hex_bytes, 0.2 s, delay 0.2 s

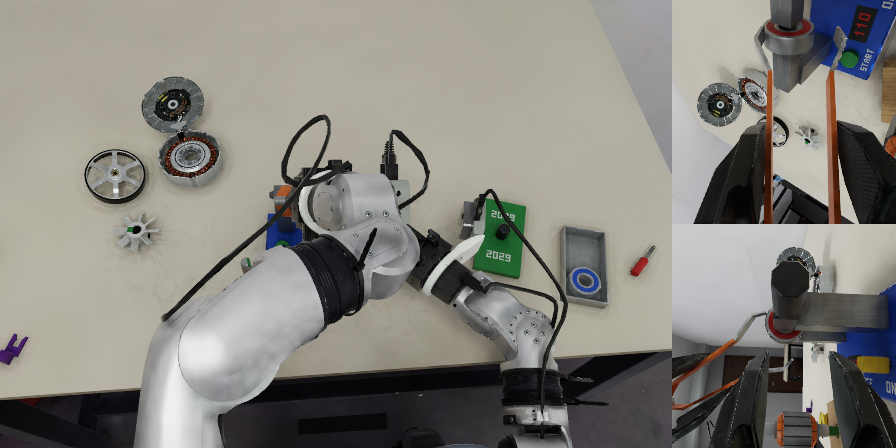R 55 591 337, -73 3 68, 6 100 2, 36. L -36 510 322, -32 80 51, 2 55 -84, 37. Camera 687, 0 87 50, 100 0 0

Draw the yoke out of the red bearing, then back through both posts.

81B80B7FB7ED81F80B89F8008008017FE7F47FE93F
